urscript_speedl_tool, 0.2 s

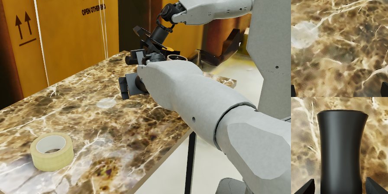R -8 476 1129, -53 82 -23, -40 0 92, 53. L -26 460 846, -24 67 71, 95 0 32, 89. Camera 569, 0 50 87, 100 1 0

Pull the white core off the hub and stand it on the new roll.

speedl(in_tool([-0.015, 0.028, 0.002, -0.15, -0.03, 0.22]), a=5) # right
rq_move(221) # right
speedl(in_tool([0.020, 0.072, 0.044, -0.02, 0.06, 0.04]), a=5) # left
rq_move(0) # left
